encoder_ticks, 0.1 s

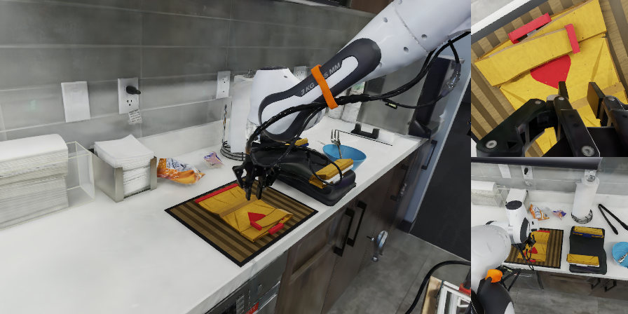R joints -13 13 10 -124 -5 139 35, 565 -30 91, 0 -2 -100, 56 83 -1, 27. Camera 181 638 538, 52 -75 -41, -79 -60 11
1900,2197,2166,636,1990,3626,2442,27

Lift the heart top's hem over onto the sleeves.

1938,2336,2113,820,2004,3577,2734,27
